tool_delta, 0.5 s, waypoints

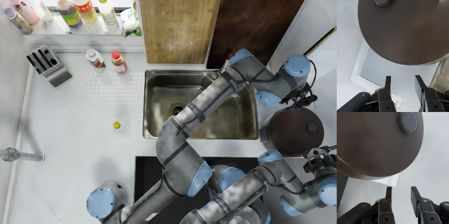R 617 1000 70, 43 81 40, 79 -55 26, 27. L 530 1006 317, 37 93 -10, -88 31 -36, 34. Camera 1256, 0 97 25, 100 0 0

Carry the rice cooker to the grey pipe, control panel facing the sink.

R483482524500500500473 L483509522501500500466
